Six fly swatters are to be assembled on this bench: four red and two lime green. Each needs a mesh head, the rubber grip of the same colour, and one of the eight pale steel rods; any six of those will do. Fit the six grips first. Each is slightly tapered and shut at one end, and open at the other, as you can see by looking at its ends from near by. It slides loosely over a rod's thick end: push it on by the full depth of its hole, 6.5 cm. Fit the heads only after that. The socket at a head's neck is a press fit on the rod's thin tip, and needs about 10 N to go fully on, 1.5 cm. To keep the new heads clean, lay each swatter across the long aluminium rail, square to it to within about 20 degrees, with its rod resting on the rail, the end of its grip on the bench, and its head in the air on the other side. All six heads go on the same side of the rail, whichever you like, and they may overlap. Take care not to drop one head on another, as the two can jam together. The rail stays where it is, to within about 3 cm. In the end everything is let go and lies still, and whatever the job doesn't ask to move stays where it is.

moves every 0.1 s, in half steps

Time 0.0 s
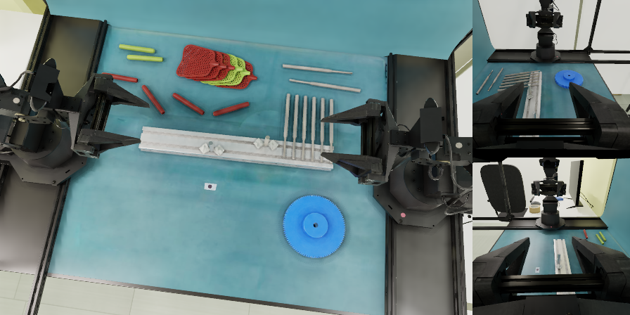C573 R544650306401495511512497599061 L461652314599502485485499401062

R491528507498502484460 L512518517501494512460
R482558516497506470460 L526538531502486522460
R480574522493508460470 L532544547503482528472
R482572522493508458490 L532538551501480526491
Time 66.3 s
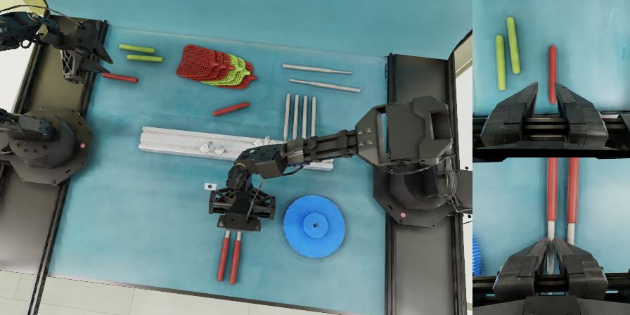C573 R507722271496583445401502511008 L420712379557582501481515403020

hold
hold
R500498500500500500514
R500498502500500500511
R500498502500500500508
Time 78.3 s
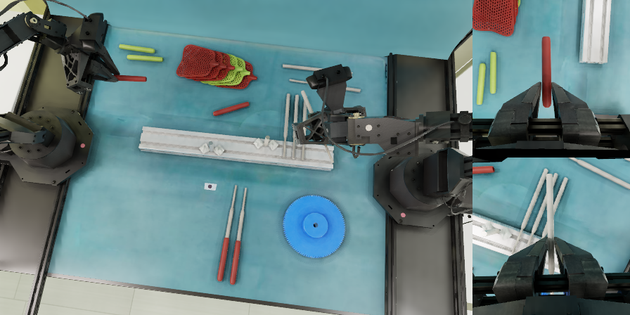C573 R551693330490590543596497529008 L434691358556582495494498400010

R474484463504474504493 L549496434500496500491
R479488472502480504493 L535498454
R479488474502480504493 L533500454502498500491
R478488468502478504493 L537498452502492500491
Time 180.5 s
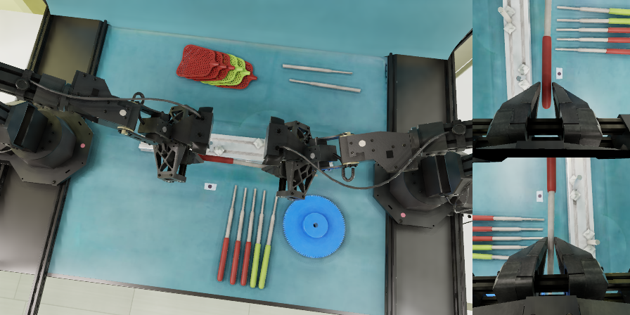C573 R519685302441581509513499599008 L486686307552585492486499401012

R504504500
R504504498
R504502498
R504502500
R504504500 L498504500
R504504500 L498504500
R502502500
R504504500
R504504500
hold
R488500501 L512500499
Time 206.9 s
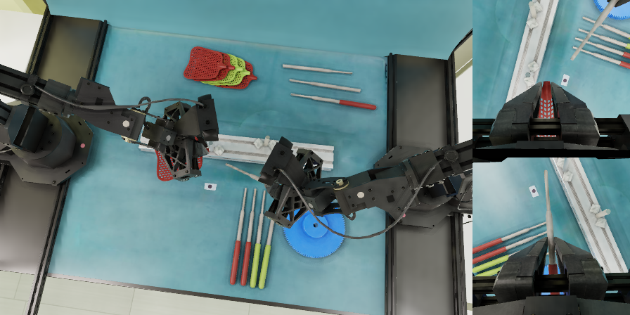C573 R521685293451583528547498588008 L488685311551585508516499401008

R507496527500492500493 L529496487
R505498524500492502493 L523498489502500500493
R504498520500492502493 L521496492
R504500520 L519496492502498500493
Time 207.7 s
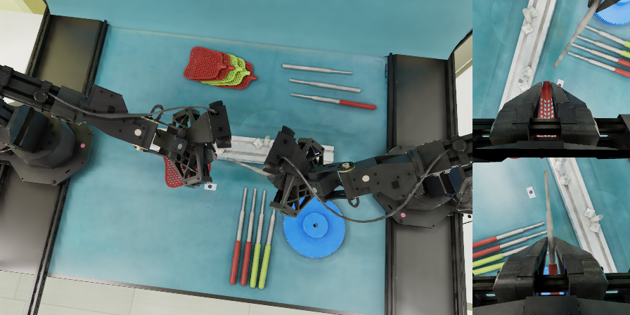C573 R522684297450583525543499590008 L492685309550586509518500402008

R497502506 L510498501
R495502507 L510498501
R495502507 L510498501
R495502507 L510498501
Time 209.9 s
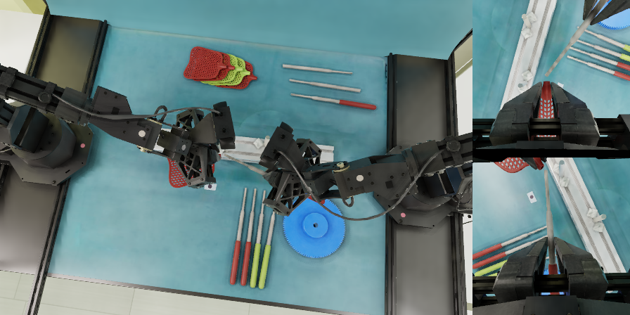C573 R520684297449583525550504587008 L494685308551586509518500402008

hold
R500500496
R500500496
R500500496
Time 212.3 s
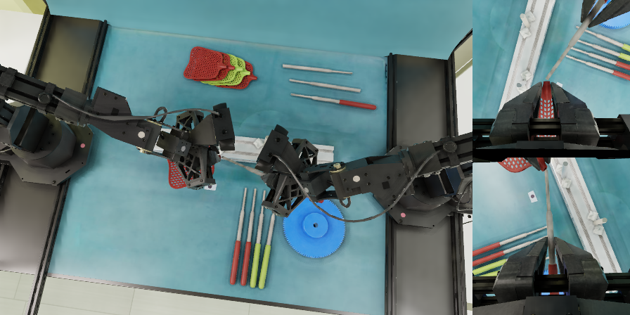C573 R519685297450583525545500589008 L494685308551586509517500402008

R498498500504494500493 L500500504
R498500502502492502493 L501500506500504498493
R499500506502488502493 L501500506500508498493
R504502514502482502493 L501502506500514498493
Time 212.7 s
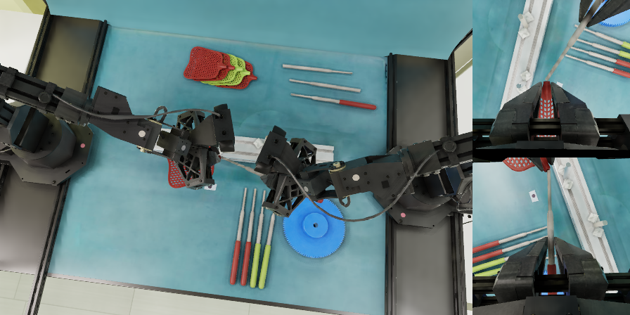C573 R519685297449583523541499591008 L494685308551586507513500401008

R506502517502478504493 L501498506500520496493
R504500520501478508493 L501494508499522494493
R504500520499480508493 L503492506499522494493
R504500520497482508493 L502494504497520494493
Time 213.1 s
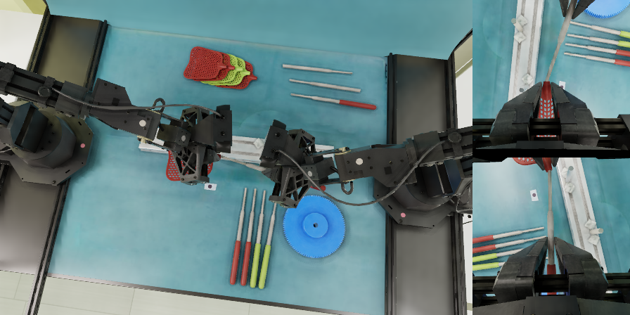C573 R519686300445582517529500596008 L494686308552585500499501400008

R504500518497484508493 L502494504497518492493
R502498514497488506493 L502492502497512492493
R501498512497490506493 L502492502497512494493
R502498514497490506493 L502492502497514494493
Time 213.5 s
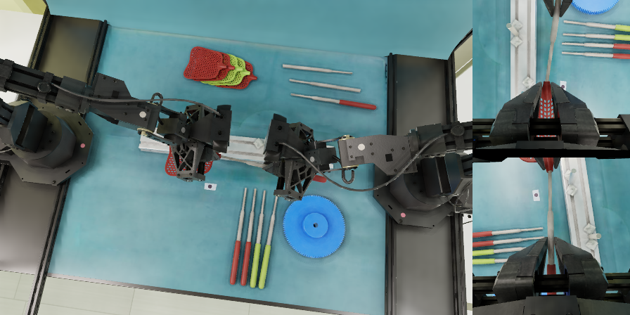C573 R520686302443581511521502598008 L494686309553585495489501401008

R499498512497494506493 L502492502497512494493
R499498510494498505493 L502492504497508494493
R499498506 L500492500498504496493
R500498504 L500494500
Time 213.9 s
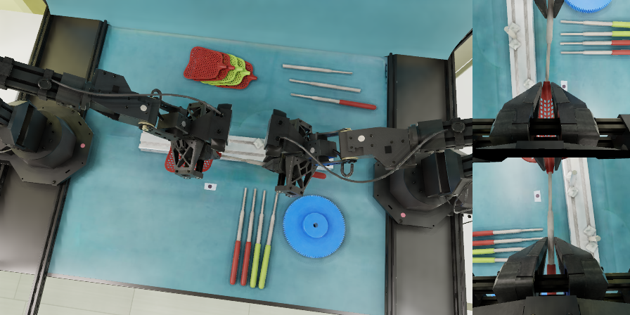C573 R519686303441581507519505598008 L494686309553584492484500401008

L502492500
R502498504 L502492498
R502498504 L500494500
R502500504
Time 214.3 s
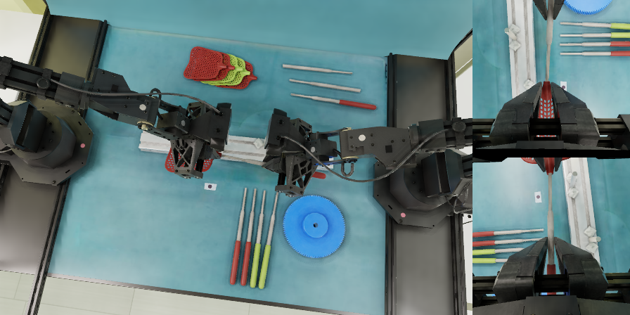C573 R519686303441580507519505598008 L495685309554584491484500401008

R502502504
R502502504
R502502502
R502502502
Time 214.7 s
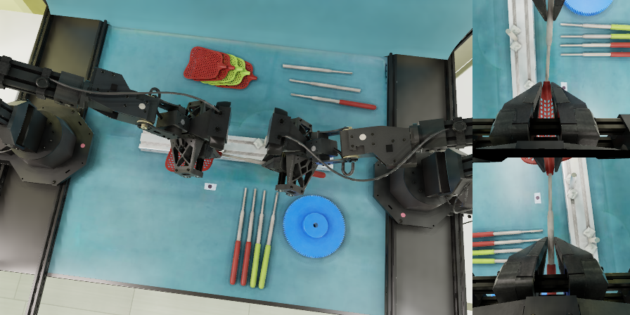C573 R519686304440580507519505598008 L495684309555583491484500401008

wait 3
R494502501 L508502497
R488502501 L514502496
R486502504 L514502496
R480498502 L520500496
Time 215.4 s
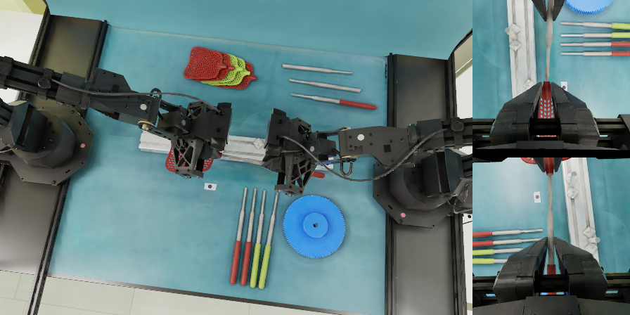C573 R519687304441580507519505598008 L495686309554584491484500401008

R476496503 L526496495
R474492505 L530492495
R472488503 L531488492
R468484504501500506493 L533484492499500492493
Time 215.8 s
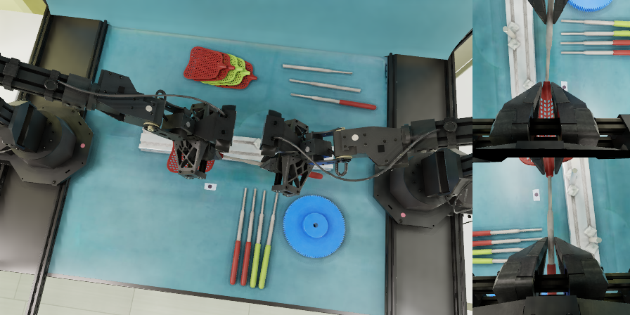C573 R518689304443582507519505598008 L496687309552585492484500401008

R470480503501500508493 L529482493499500492493
R472478503501500510493 L529480493499500492493
R476478503501500508493 L527480493499500492493
R476476503501500510493 L527478493499500490493
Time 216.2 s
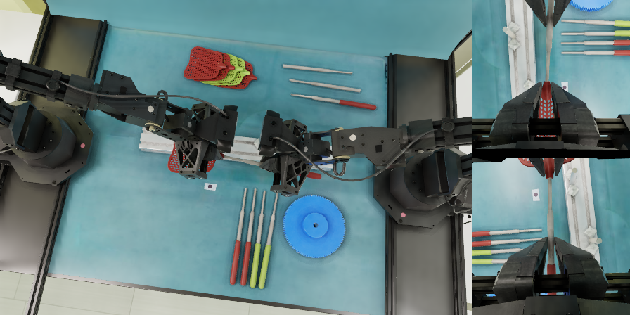C573 R518689304444582507519505598008 L496687309551586492484500401008

R474476503501500510493 L527480493499500490493
R476478503501500508493 L527480493497500490493
R476476503501500510493 L527480493497500490493
R474476503501500510493 L527480493499500490493
R476476503501500510493 L527480493499500490493
R476476503501500510493 L527480493499500490493
R476476503501500510493 L527480491497500490493
R476476503501500508493 L527480491497500490493
R486478502501500508493 L517480494497500490493
R496478498499500510493 L506478495499500490493
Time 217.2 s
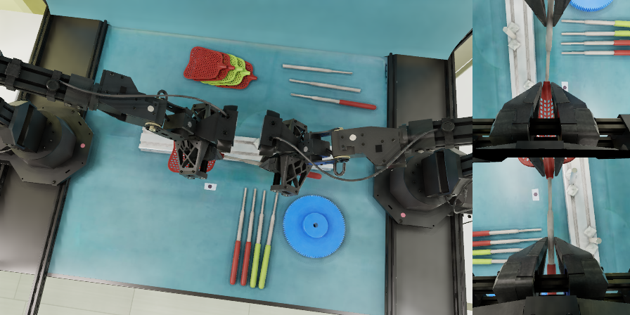C573 R518689304444582507519505598008 L496687309552585492484500401008

R494476499501500510493 L507480495499498490528
R492480499501500508493 L507484495499500494528
R494488499 L505492493500500498520
R496490496 L501498494
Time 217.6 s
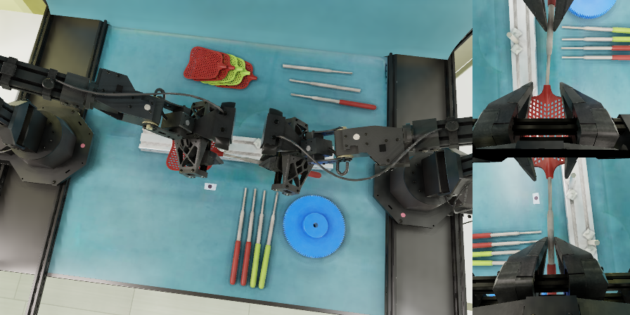C573 R518687304441581508519504598008 L497685309555583492485500401034

R496490496 L501498494
R496492496 L502498496
R496492498 L501498494
R496494498 L500474514
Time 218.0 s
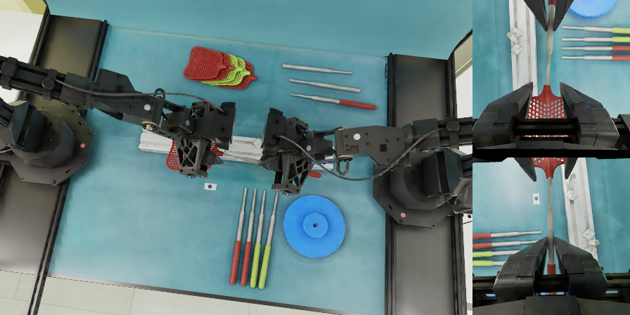C573 R518687304441580508519505598008 L497685309555583492485500401035

R496494498 L496452535
R496496498 L495444547
R490506499498506502493 L492470567498500498500
R484516500498512502493 L487494576
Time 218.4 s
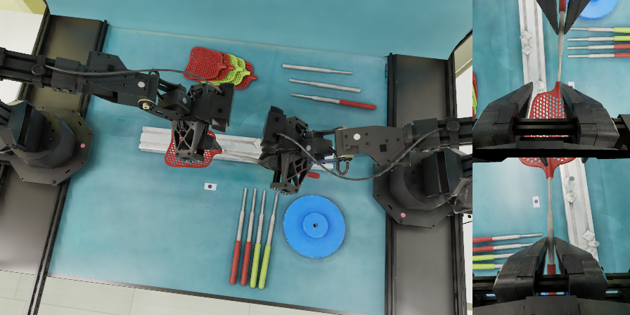C573 R517686305440579509523506597008 L496677317555583490482501402035

R480526498500514500493 L481510585
R485526496502508498493 L481516565
R478518499502512500493 L479522563498498504500
R468512502502520500493 L477526567
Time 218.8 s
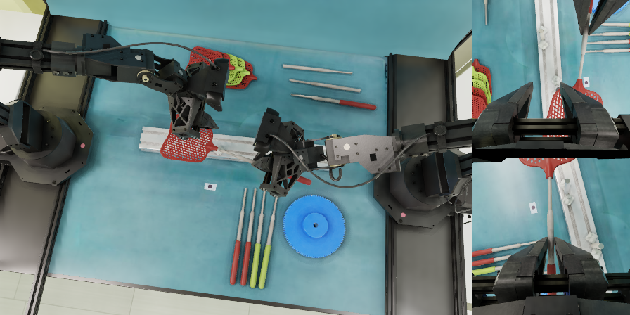C573 R513689305440579515533508594008 L494678328556582490481501402035

R462514502502522500493 L475528581498500502500
R472512501504514498493 L479524563
R472512501504516498493 L477526561
R468510504504522500493 L475528563496500504500
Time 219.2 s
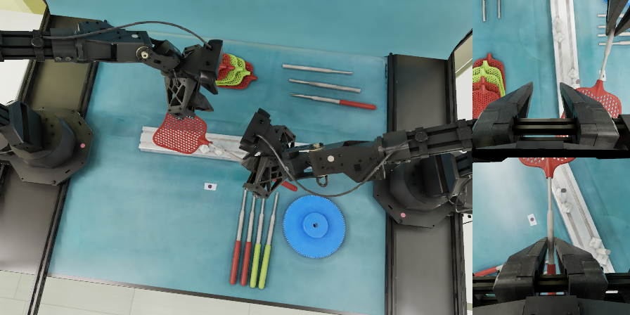C573 R507690306442578523546508589008 L491681340556582489480501402035

R464512504504524500493 L473532580496500504500
R474508501504516498493 L479530561494498505500
R472508503504516498493 L479534559494496505500
R468508506504522500493 L477538563495500507500
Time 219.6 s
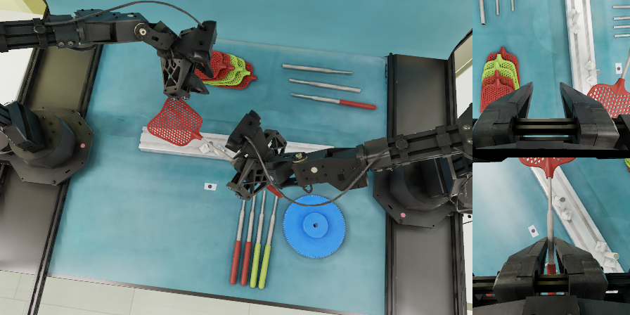C573 R501690307445577531557508581008 L489683351556582489479501402035

R464510504504524500493 L473540578495500507500
R474508501504516498493 L477534561494498505500
R474508503504518498493 L483526560494498503500
R468508504502522500493 L483526564
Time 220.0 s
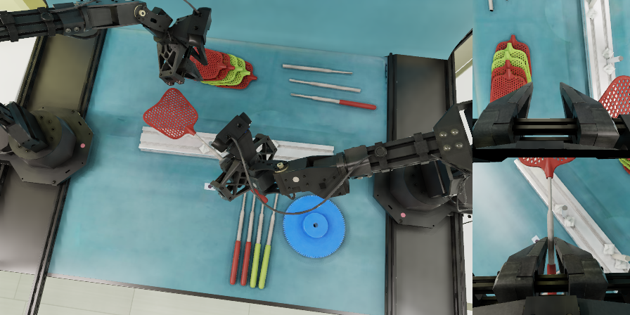C573 R496691307449577538568509573008 L485687362555583487477500403035

R464508504504526500493 L481528579
R474506503504518500493 L485522562
R474506503504518500493 L485522560496500500500
R470504505504522500493 L483528564
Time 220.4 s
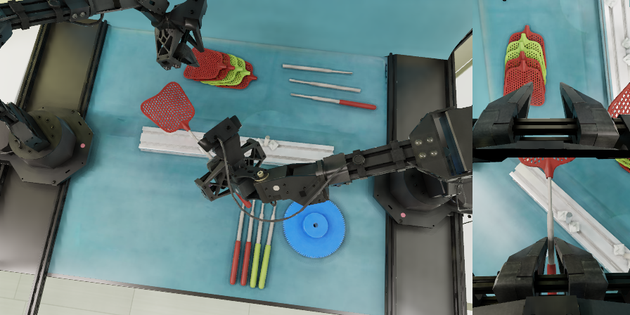C573 R490692308454576545577510563008 L482690373555583487476500403035

R466504506504526500493 L479530579
R476504505504520500493 L483524560
R472502503504520500493 L485540548494500501500
R466502504504526500493 L489554544
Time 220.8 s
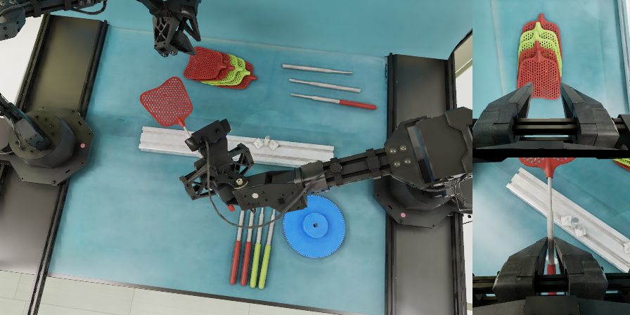C573 R484693309460576552585510551008 L480695383554583486475500403035

R464504506504528500493 L486566550
R457508507504534502493 L490544535
R449508508504540502493 L494524517
R449518508506544501493 L499508506
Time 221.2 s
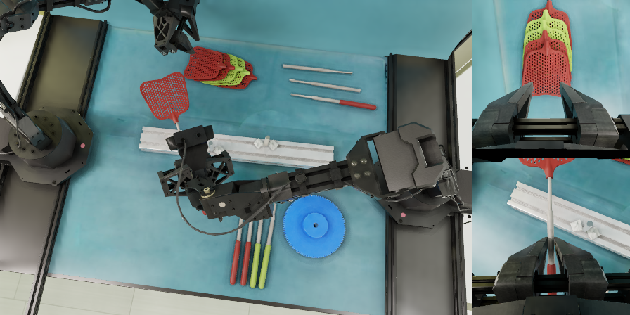C573 R475695310472574561594511531008 L479701388554583485476499403035

R451522508506546501493 L498506502
R461536509504544502493 L498506502
R471548509504540502493 L498504504
R485554510504526500493 L498502502
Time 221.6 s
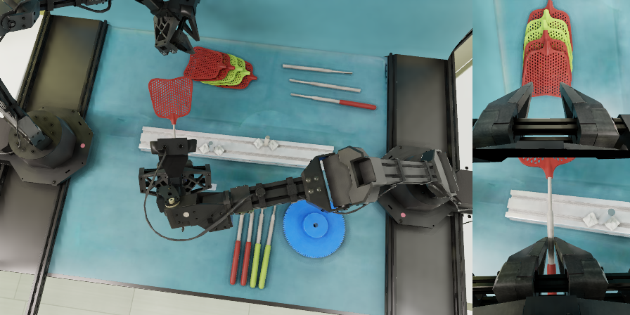C573 R468704311487573567599511507008 L479702389554582485476498403035

R497552510504512500493
R503542508
R503534506
R507532507
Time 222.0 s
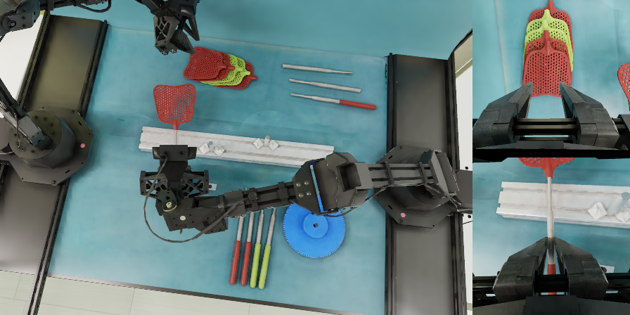C573 R467712311488573567599513504008 L479702389555582485476498403035

R507522507
R509518505
R508514503
R508514503
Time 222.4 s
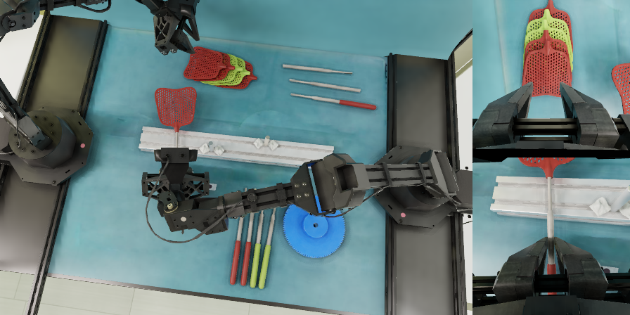C573 R467716311488573567599513504008 L479702389555582485476498403035

R508512503
R508512501
R508514499
R508510497
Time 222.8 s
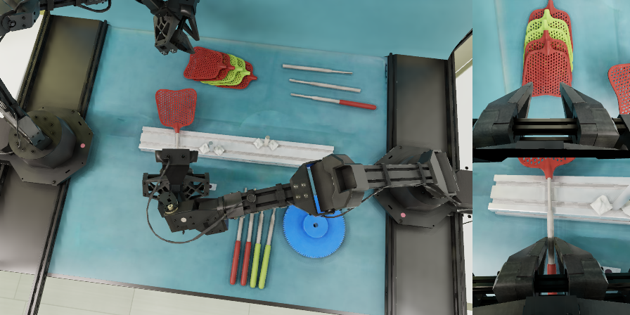C573 R467717311488572568599513503008 L479702389555582485476498403035

R510510499
R510510499
R510508499
R510508499
R510508499
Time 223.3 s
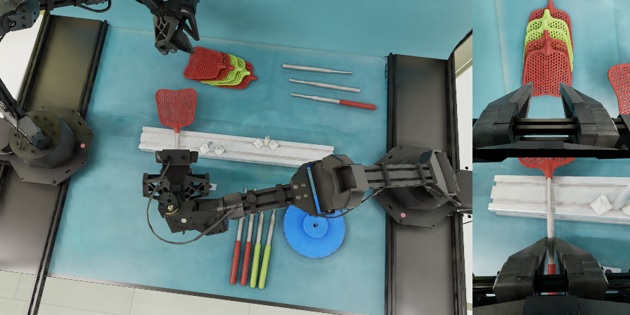C573 R467717311488572569599514503008 L479702389555582485476498403035

R508508499
R508508499
R508508497
R508506497500500496518
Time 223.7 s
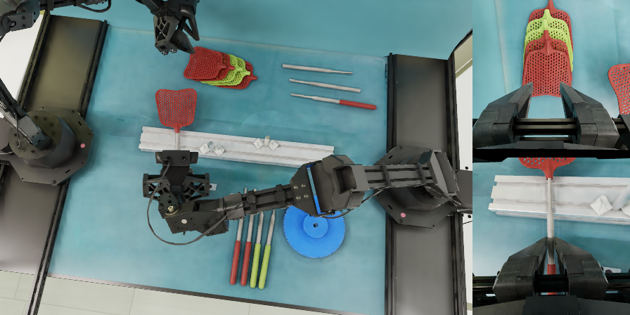C573 R467718311488571569599513504010 L479702389555582485476498403035

R506506499500500496518
R506506499500500496513
R502492502
R500490502
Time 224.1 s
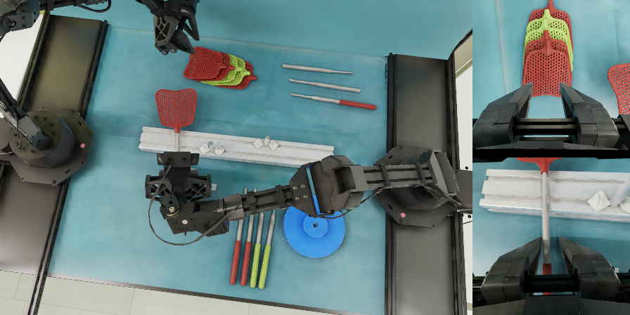C573 R468720311490572568599511503024 L479702389555582485476498403035

R498488500
R496480500
R496472500
R496458500499500506500
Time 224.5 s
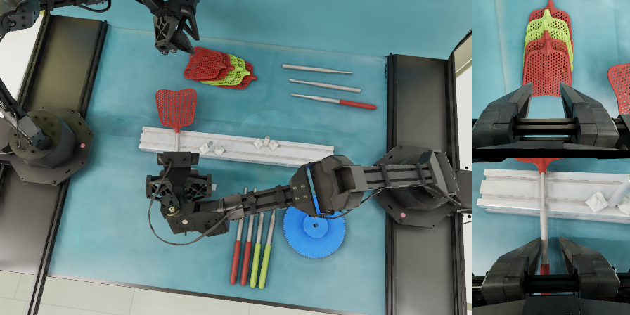C573 R469720311491572569599509503024 L479702389555582485476498403035

R492444499499500510500
R494408497497502508494
R500384496496502504494
R518374478494504503500
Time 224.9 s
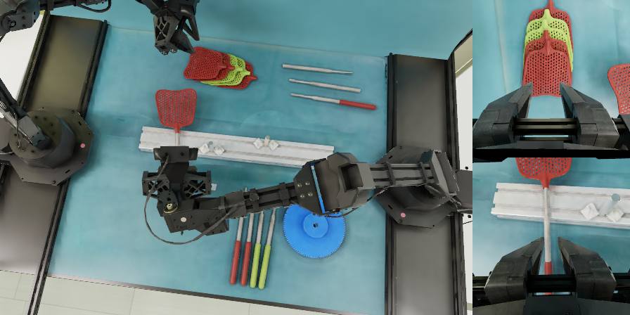C573 R469708310492573568600509502019 L479702389555582485476498403035

R534378460492506503500
R546410442490506503500
R555446437492504501500
R556470441494504501500
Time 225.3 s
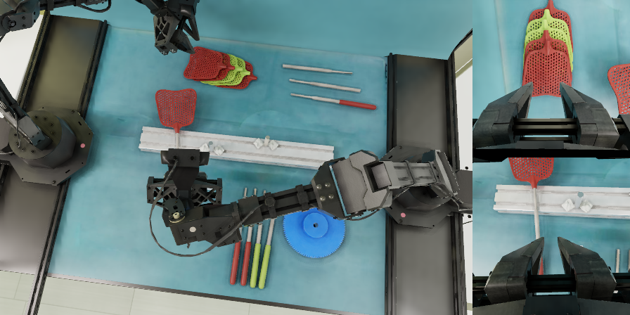C573 R477696301494575565600509499019 L479702389555582485476498403035

R556480445494506501500
R558484447492506499500
R556488447492506499500
R558490445494506499500
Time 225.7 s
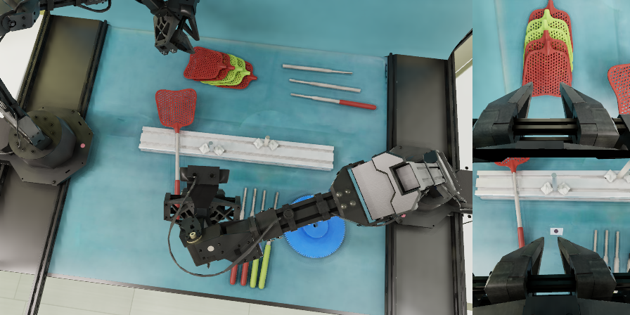C573 R487695291497578563600507496019 L479702389555582485476498403035

R558490445494506499500
R556492445494506499500
R556502445492506499500
R556512447492506499500
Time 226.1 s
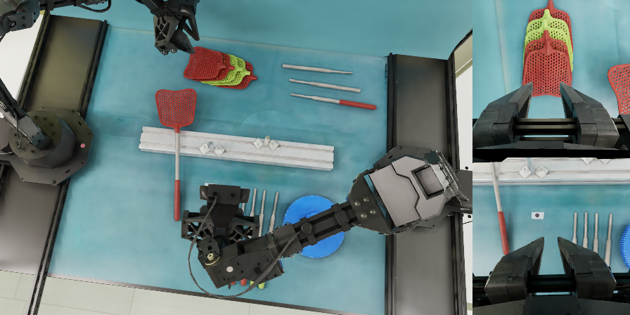C573 R497695281501580560600505493019 L479702389555582485476498403035

R555518451494506499500
R544536461494506499500
R533552468492506499500
R526558477492506499500
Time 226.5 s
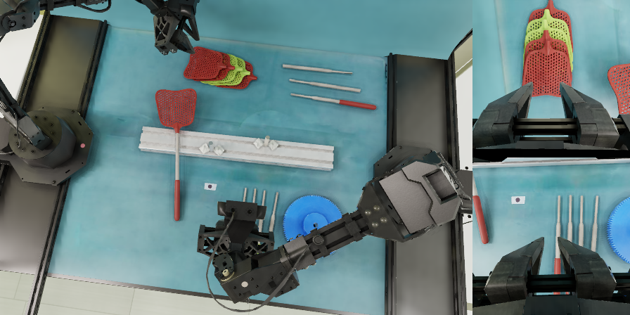C573 R504702274503582557599504490019 L479702389555582485476498403035

R517540486496504498500
R511540493498504498500
R506544497
R504548500
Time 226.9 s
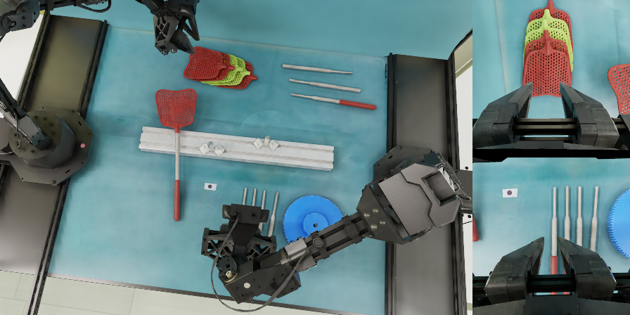C573 R505707273503583556599504489019 L479702389555582485476498403035

R504544500500504496500
R504540500
R504536502
R504532502
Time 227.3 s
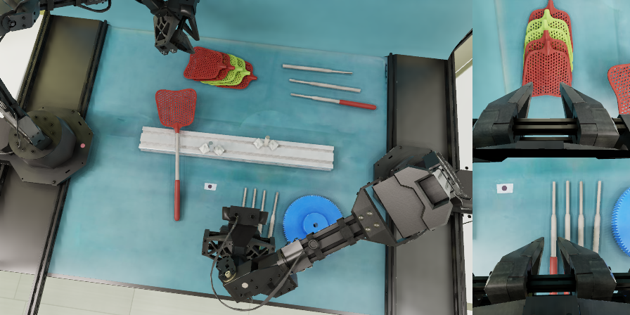C573 R505712273504583555599503488019 L479702389555582485476498403035

R504530504500504498500
R504528504
R504528504
R504524504
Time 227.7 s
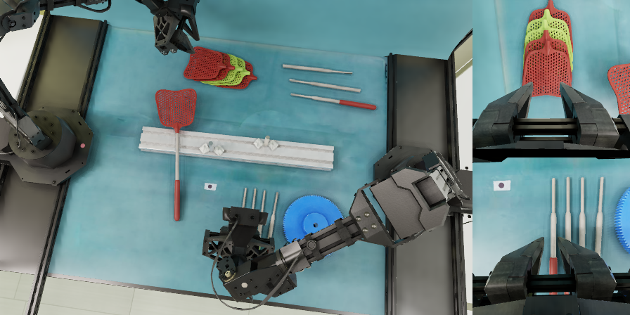C573 R506714273504583555599503488019 L479702389555582485476498403035

R504518504
R504514504
R504514504
R504512504
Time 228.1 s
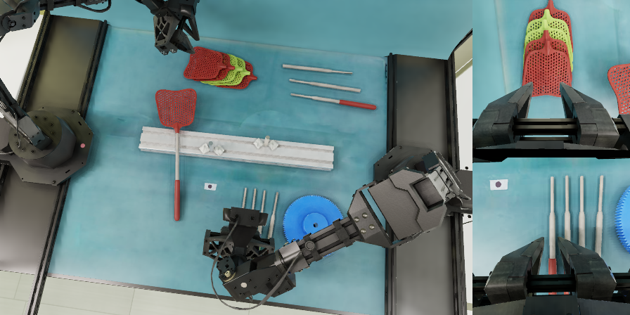C573 R506716273505583555599503487019 L479702389555582485476498403035

R502506502
hold
hold
hold
R500506502500502498500 L520510496499502494485
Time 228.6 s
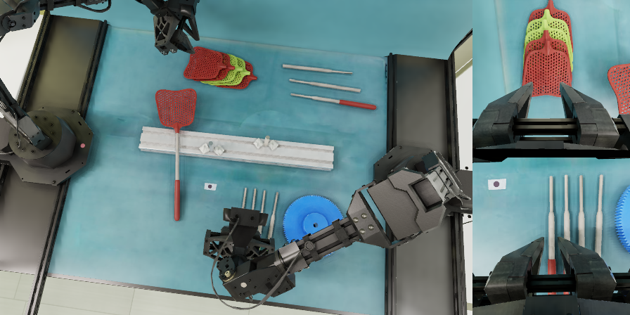C573 R506717273506583555599502487019 L479702389555582485476498403032

R500508502 L539516490501502488485
R498510504500504498500 L553524484498502486492
R494508505 L560528477498504486500
R493508505500504498500 L562528477498504486500
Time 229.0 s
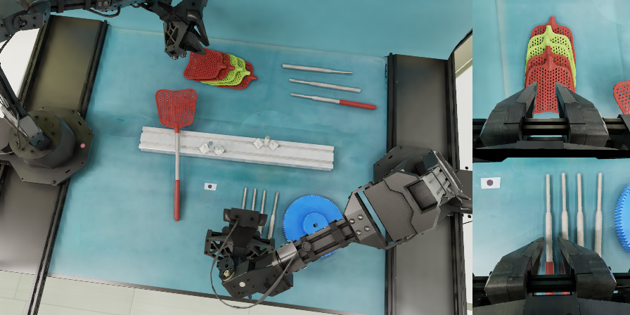C573 R507719273508583556599500486019 L487705387562577485476500403021

R492508503 L562526479496502484500
R492508501 L558528479496502484500
R492506499500500500500 L552530480496504486500
R492504499 L537522486499502490500
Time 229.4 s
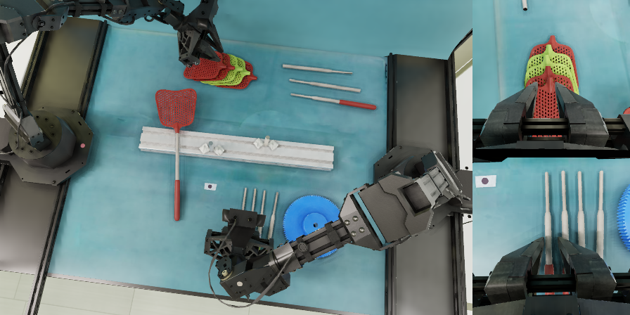C573 R507722273510582556599498485019 L495709385568571483475502403021

R490502499 L521526488498502496500
R492502499 L513532490
R490502499500500500500 L509532491496502498500
R490500499 L507528491
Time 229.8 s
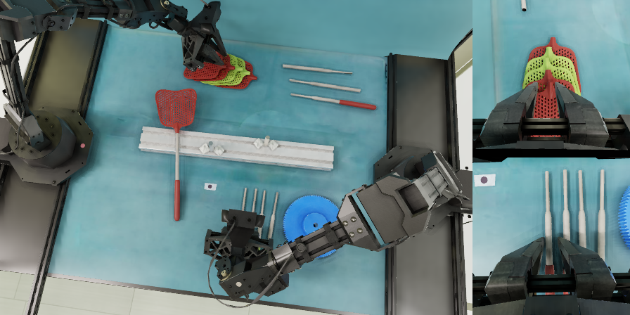C573 R507722273511582556599498485019 L497713385570570483475501403021

R492502499 L505524491496502502500
R492502499 L503524492
R492502499 L501522492
R494502499 L501522490496502502500
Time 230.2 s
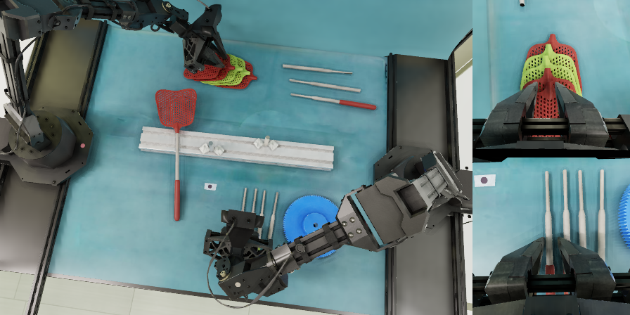C573 R507722273511582557599497484019 L497716385569570482475499403021

R494500499 L501520490
R494500499 L501518492
R494500499 L503510492
R494500499 L503508492
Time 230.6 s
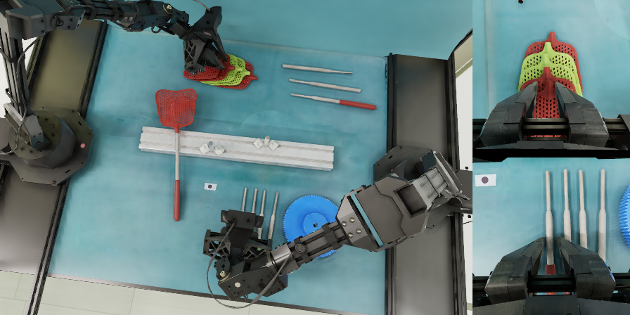C573 R507722273511582557599498484019 L497717385569570481475499403021

R496500500 L503506492
R496500500 L503508490
L503508490
L501506492
L501504494
